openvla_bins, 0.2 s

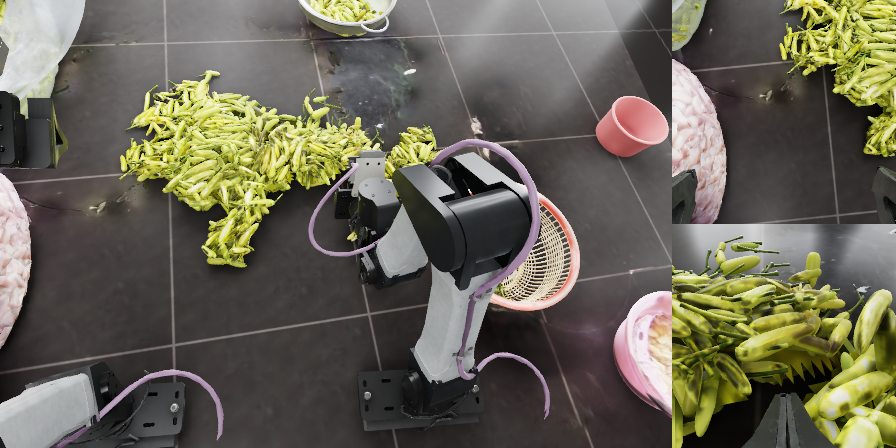R 35 -93 801, -17 -67 73, 98 -5 18, 0. L -354 -88 445, -15 -4 99, 99 -3 15, 90. Camera 719, 13 -40 -91

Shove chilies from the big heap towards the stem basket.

130 129 126 129 129 130 0 128 128 128 128 128 128 255
